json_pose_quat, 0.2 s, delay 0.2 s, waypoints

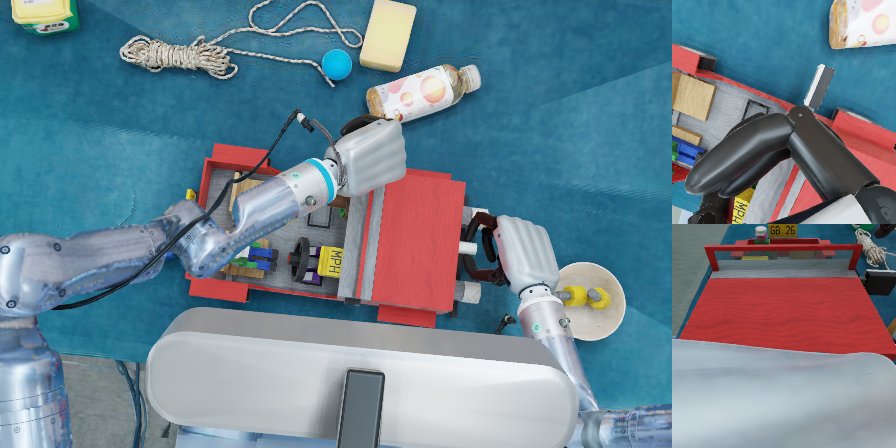R 376 -163 120, 2 86 -50, 100 -3 0, 16, tips -28 100 105, -50 114 131, -53 87 95, -55 85 65, -70 83 53. L 485 7 177, 12 16 -98, 34 -93 -11, 27, tips 21 99 116, 44 117 138, 38 76 82, 48 74 63, 62 70 51. Camera 222 6 1112, 17 2 -99, 12 -99 0
{"right": {"position": [0.376, -0.163, 0.120], "rotation": [0.349, -0.622, -0.604, -0.356], "gripper": 0.016, "thumb": [-0.028, 0.100, 0.105], "index": [-0.050, 0.114, 0.131], "middle": [-0.053, 0.087, 0.095], "ring": [-0.055, 0.085, 0.065], "little": [-0.070, 0.083, 0.053]}, "left": {"position": [0.485, 0.007, 0.177], "rotation": [0.067, -0.980, -0.170, -0.075], "gripper": 0.027, "thumb": [0.021, 0.099, 0.116], "index": [0.044, 0.117, 0.138], "middle": [0.038, 0.076, 0.082], "ring": [0.048, 0.074, 0.063], "little": [0.062, 0.070, 0.051]}}

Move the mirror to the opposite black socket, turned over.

{"right": {"gripper": 0.000, "thumb": [-0.029, 0.100, 0.106], "index": [-0.050, 0.113, 0.131]}, "left": {"position": [0.500, -0.010, 0.150], "rotation": [0.101, -0.980, -0.120, -0.120], "gripper": 0.026, "index": [0.044, 0.118, 0.138]}}
